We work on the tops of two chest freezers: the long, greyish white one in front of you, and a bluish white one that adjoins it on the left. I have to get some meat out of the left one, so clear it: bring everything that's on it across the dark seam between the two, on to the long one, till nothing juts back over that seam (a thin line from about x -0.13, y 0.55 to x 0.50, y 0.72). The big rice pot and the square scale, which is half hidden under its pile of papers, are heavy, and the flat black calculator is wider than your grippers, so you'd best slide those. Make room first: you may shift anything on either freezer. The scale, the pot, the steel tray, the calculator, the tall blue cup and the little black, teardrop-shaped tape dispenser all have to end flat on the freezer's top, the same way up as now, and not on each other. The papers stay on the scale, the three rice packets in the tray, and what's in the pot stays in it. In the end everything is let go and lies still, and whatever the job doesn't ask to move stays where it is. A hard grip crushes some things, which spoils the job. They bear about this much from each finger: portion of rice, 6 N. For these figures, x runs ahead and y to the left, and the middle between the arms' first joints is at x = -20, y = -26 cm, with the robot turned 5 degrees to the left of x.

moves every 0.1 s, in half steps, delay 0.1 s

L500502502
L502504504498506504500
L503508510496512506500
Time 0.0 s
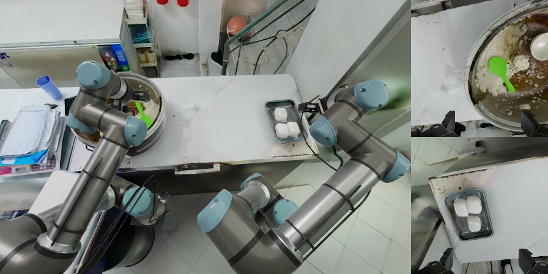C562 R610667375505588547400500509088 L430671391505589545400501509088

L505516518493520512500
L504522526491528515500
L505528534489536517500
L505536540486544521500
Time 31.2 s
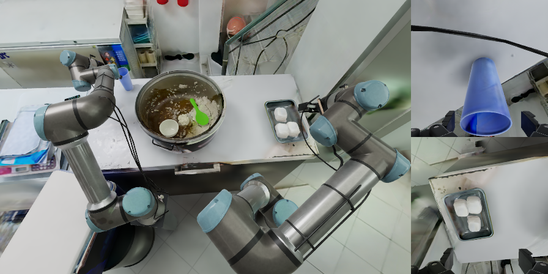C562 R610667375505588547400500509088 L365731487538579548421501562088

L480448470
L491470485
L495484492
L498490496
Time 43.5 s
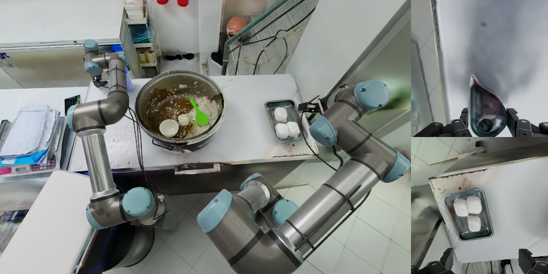C562 R610667375505588547400500509088 L323764496473596499505500400054

L504500500
hold
hold
hold
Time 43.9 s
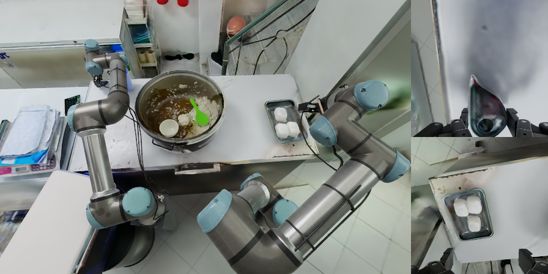C562 R610667375505588547400500509088 L324765496472596499505500400054

hold
L498512500
L498522500
L498532500
L498538500
L498534500498500500514
L500530498498500500513
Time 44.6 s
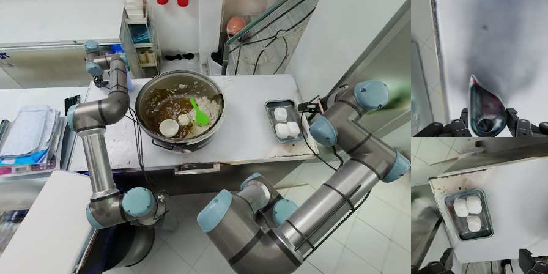C562 R610667375505588547400500509088 L324767496472596499505500400054

L500520498498500500513
L500514500500500500513
L500510500500500500512
L500510500
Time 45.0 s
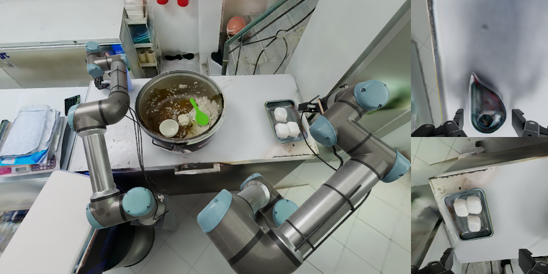C562 R610667375505588547400500509088 L324768496472596499505500400067

L500510500
L500508500
L500506500
hold
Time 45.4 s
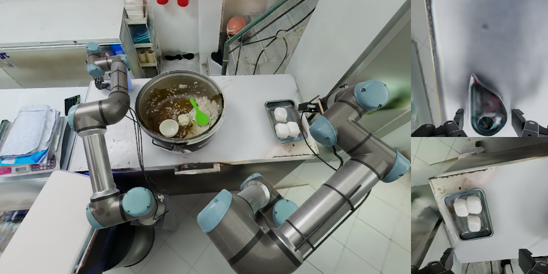C562 R610667375505588547400500509088 L324770496472596499505500400067

hold
hold
L500456500
L500416500
L500418500
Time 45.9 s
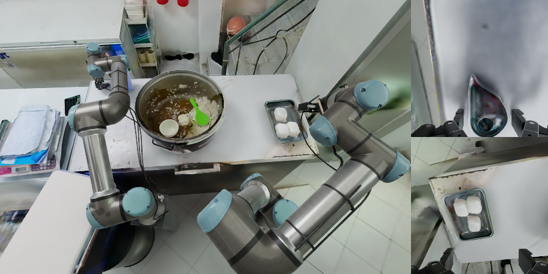C562 R610667375505588547400500509088 L324767496473596498505499400067

L498426502
L498448502
L500468500
L500478500
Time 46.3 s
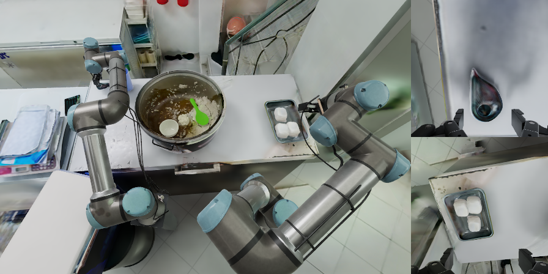C562 R610667375505588547400500509088 L324762496472596498505500400067

L500484500
L500488500
L500494500
hold
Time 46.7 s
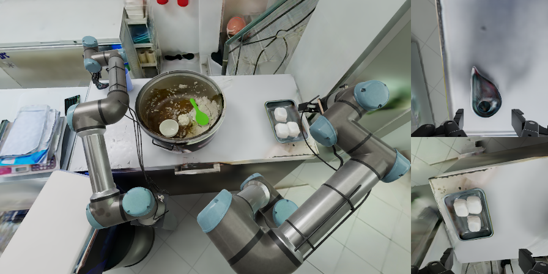C562 R610667375505588547400500509088 L324759496472596499505500400067

hold
hold
L500504500
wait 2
L464506477500494498500
L376512417501482490500
L270518333501464482500
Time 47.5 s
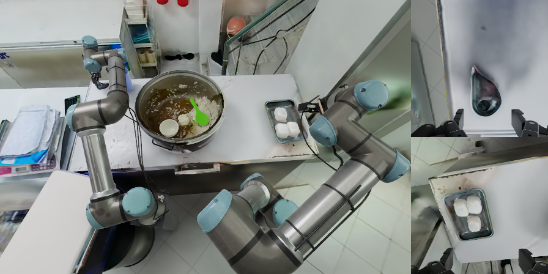C562 R610667375505588547400500509088 L318759493474596498508500400067

L287518342501468482500
L333516373501474486500
L300518327503466484500
L350514365503474488500
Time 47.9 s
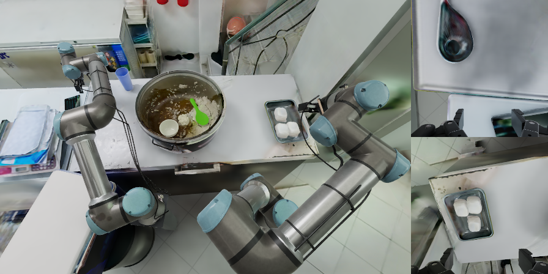C562 R610667375505588547400500509088 L297761477480598496519500402067

L311516316503466484500
L356514355503474486500
L370514360503476488500
L411510403503484492500
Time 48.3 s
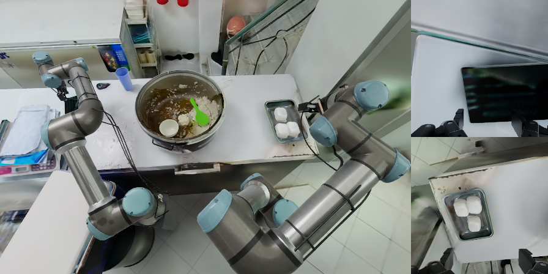C562 R610667375505588547400500509088 L275762456487599496532500405067

L443508436500490494500
L469506464500494496500
L485506481
L493506491
